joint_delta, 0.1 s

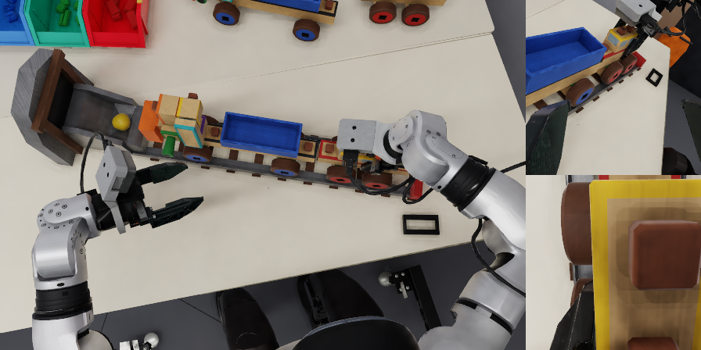R joints -79 -62 68 4 30 53 60, 316 -150 65, 9 24 -97, 94 -33 1, 31. L joints -46 74 -18 13 -69 43 -74, 291 143 194, 20 -95 -23, -85 -29 44, 64. Camera 138 62 822, 23 -4 -97, -17 -98 0

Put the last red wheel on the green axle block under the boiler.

R500500500499500501500469 L500500500500500500500501
